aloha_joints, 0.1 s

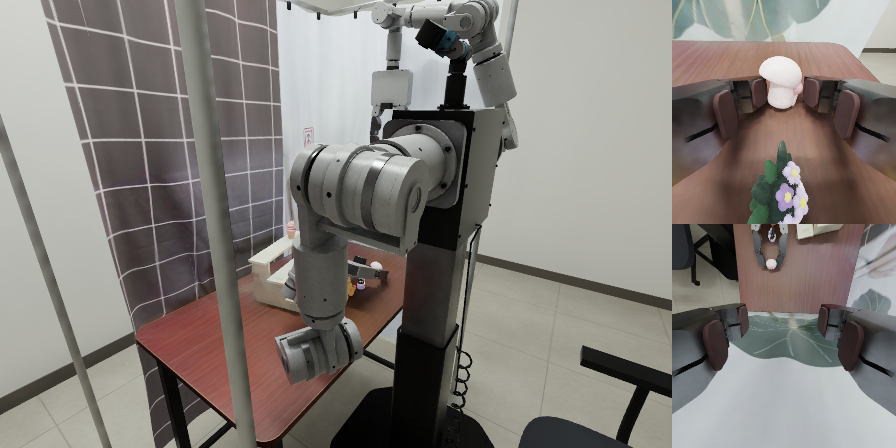R joints 69 106 -100 -65 21 -96 87, 373 -411 491, 0 4 -100, 100 -1 0, 101. L joints -93 -95 -61 82 -58 -66 -102, 304 -245 20, -4 -89 -46, -100 5 0, 46. Camera -249 797 651, 55 -76 -34, -81 -59 0
[-1.628, -1.655, -1.068, 1.435, -1.016, -1.143, -1.778, 0.45, 1.206, 1.856, -1.740, -1.131, 0.366, -1.679, 1.525, 1.00]

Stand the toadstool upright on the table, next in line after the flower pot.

[-1.630, -1.656, -1.068, 1.435, -1.015, -1.145, -1.779, 0.81, 1.206, 1.856, -1.740, -1.131, 0.366, -1.679, 1.525, 1.00]
